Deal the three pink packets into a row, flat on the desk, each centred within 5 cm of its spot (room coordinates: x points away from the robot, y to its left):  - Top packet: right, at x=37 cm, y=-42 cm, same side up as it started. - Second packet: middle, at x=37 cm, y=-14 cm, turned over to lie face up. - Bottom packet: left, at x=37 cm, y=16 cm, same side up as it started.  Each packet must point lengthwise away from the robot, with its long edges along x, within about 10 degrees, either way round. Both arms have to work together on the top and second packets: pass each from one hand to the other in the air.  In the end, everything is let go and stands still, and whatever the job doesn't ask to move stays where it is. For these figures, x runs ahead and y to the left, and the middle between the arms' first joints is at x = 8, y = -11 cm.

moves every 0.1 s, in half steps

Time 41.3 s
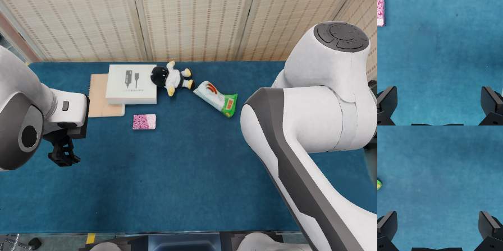C568 R545648308500600498509498400085e554563191 L422650299501600496507496400085e428563183

L507512509500500500493
L513522521500500500493
L526542537502502501494
L540564549
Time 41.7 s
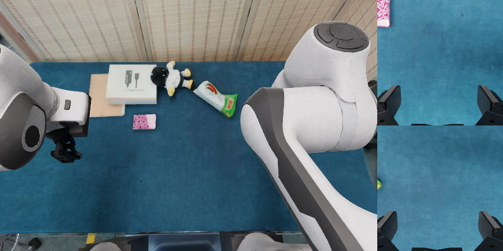C568 R545648308500600498509498400085e554563191 L423651302500600500506500400078e428562185

L547576554
L552584558
L553586561494498498500
L554584563
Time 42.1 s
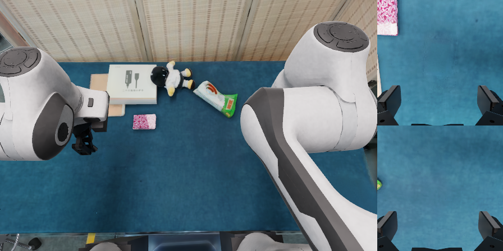C568 R545648308500600498509498400085e554563191 L429661309499600501504501400078e428558196

L544564551495498496500
L543560552
L546560556497498497500
L552568563
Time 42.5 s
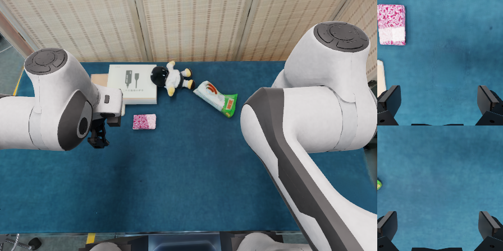C568 R545648308500600498509498400085e554563191 L433669317499600501503501400078e428556208

L544558551
L546564551495498496500
L546568556
L550574564
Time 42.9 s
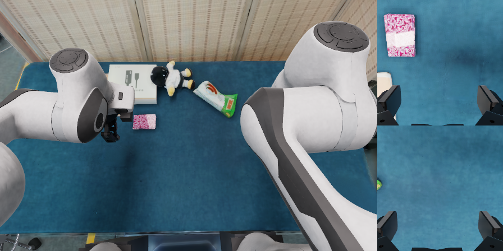C568 R545648308500600498509498400085e554563191 L439676323499600502502502400078e429555220

L544562551
L545566553
L545568558496498498500
L549574565
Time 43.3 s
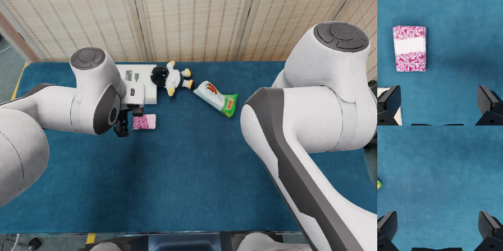C568 R545648308500600498509498400085e554563191 L444684330501600502502502400078e430556232

L539562553
L536564549
L531560545
L529554544497500503500
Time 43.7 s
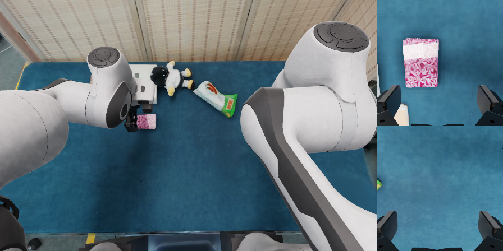C568 R545648308500600498509498400085e554563191 L448691336501600501502501400078e430558242

L527550539
L524544536
L520538530
L518534525
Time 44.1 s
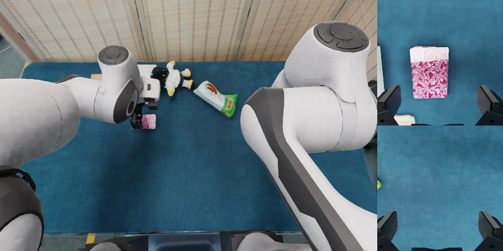C568 R545648308500600498509498400085e554563191 L452696341501600500501500400078e431561250

L515530521
L516530519
L514528519
L514530519
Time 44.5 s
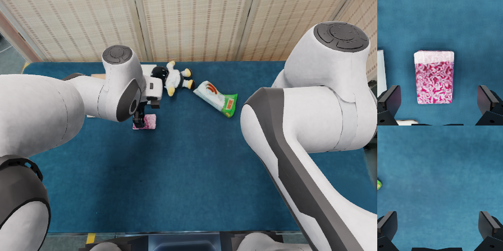C568 R545648308500600498509498400085e554563191 L453697343501600500501500400078e431562253

L512528518
L512524513
L509522510
L508518508
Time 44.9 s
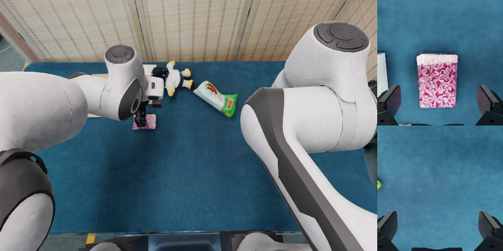C568 R545648308500600498509498400085e554563191 L454699344501600500501500400078e432563255

L506516507
L506516507
L504514506
L504512506
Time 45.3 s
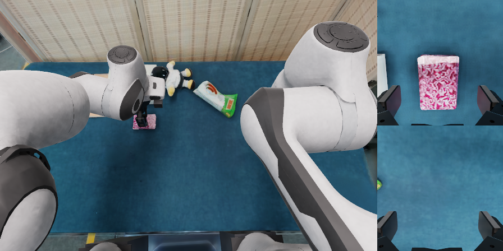C568 R545648308500600498509498400085e554563191 L454700344500600500502500400078e432564256

L501508503
L499502502
hold
L498494499
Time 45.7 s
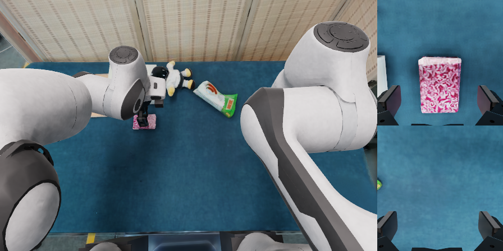C568 R545648308500600498509498400085e554563191 L455701345500600500502500400078e432565258

L499494497
L499496497
L497496497
L497496497
L497496497
L499496497
L497496497
L499496497
L499496497
L497496497
L498498495
L498498495
L498500495
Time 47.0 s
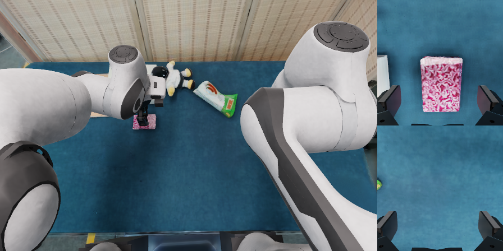C568 R545648308500600498509498400085e554563191 L455701345500600500502500400078e432565257

L498500495
L498502495
L500500496
hold
hold
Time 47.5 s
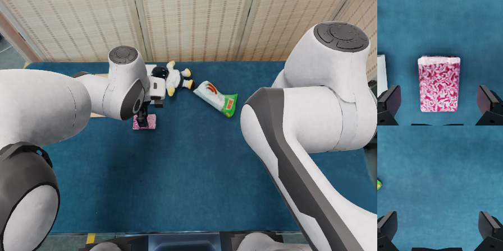C568 R545648308500600498509498400085e554563191 L454701345500600500502500400078e432564257

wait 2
L504514500
L509528499
L513546501
L516560504
L518566509
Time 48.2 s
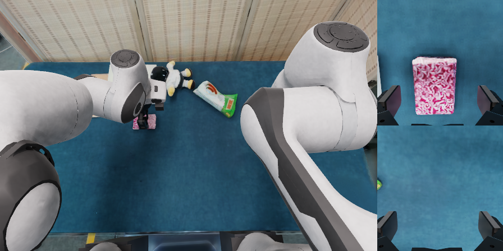C568 R545648308500600498509498400085e554563191 L455704343499600499502499400078e432565258

L517562511
L514556514
L510548517
L508540518
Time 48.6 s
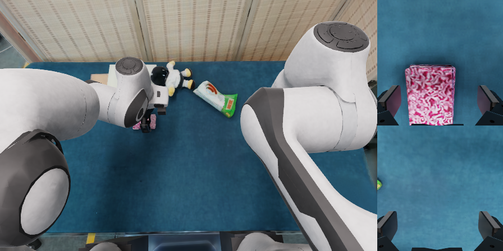C568 R545648308500600498509498400085e554563191 L456710342499600499502499400078e433567262

L507538520
L507536520
L507534520
L507534520
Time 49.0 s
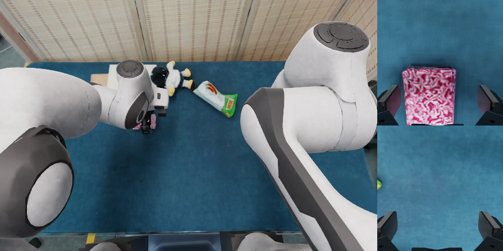C568 R545648308500600498509498400085e554563191 L456713342499600499502499400078e433569264

L507532520
L507528520
L506524522
L506522522
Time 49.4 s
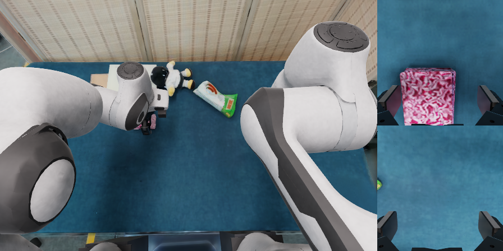C568 R545648308500600498509498400085e554563191 L456714342500600499502499400078e433569265

L508520523
L507518520
L505514513
L503508508
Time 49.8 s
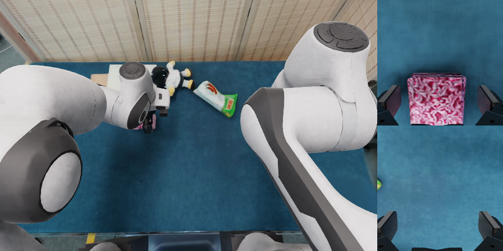C568 R545648308500600498509498400085e554563191 L457717344500600500502500400078e434571267

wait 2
L499494497
L499494497
L498494495
L498494495
L498494495
L498494495
L498494495
L498494495
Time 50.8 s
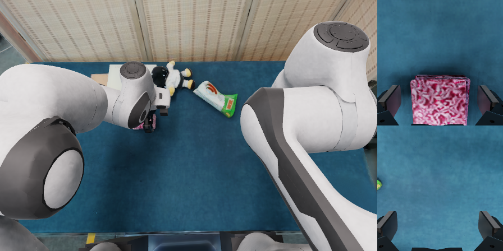C568 R545648308500600498509498400085e554563191 L457717345500600500502500400078e434572268

L498496495
L498498495
L499500493
L498500495
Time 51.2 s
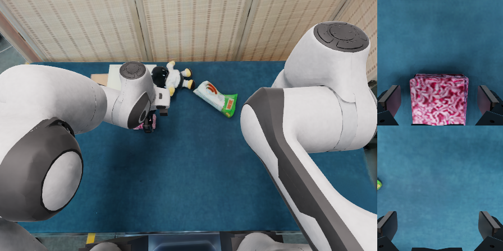C568 R545648308500600498509498400085e554563191 L457717345500600500502500400078e434571268

hold
hold
hold
hold
L499500502500500500467
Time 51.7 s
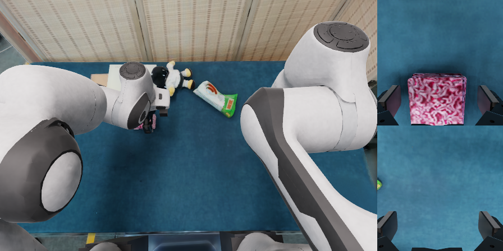C568 R545648308500600498509498400085e554563191 L457716344500600500502500400077e434571267

L499500502500500500467
L501500503500500500469
L501500503500500500484
L500502500500500500492
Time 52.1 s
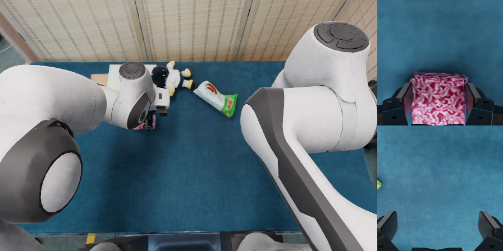C568 R545648308500600498509498400085e554563191 L456716345500600500502500400053e434571267

L500504500500500500492
L500504500500500500492
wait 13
R497502503499498502493 L501494503
R492506503498496504493 L502486501
R482512508497492507494 L502468501500504500490
R473520513495488511500 L501450498500508500490
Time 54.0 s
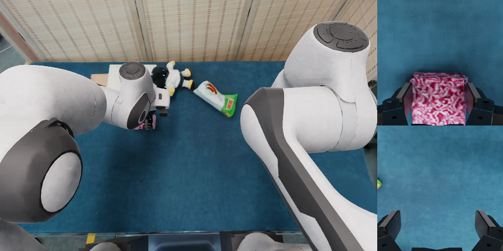C568 R544648308499600498510498401078e554563192 L456716345500600500502500400053e434571267

R462528519494486515500 L502430496500520500490
R456534523491484518500 L500418489498534499490
R453536524491484518500 L501414481498546499490
R454536527489484517500 L502418475496552498490
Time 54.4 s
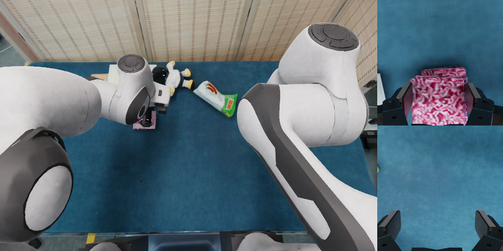C568 R540652310494600496518497402078e555561196 L457708346499600501487501401053e433568262

R454532529489484517500 L506434466496556498490
R454530529490484520500 L512450460496558498490
R453530530490482520500 L518464456496558498490
R454530529491482518500 L522472453496558498490
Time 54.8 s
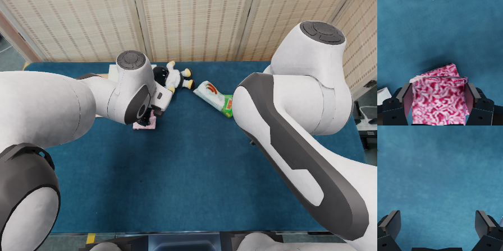C568 R534656312487599491526495404078e556558204 L459702343499600502460501408053e432564257

R454530529491484518500 L523474453496558498490
R454532529491484518500 L521474455496558498490
R454532529491484518500 L520472456496556498490
R456532529491484518500 L520472456496556498490
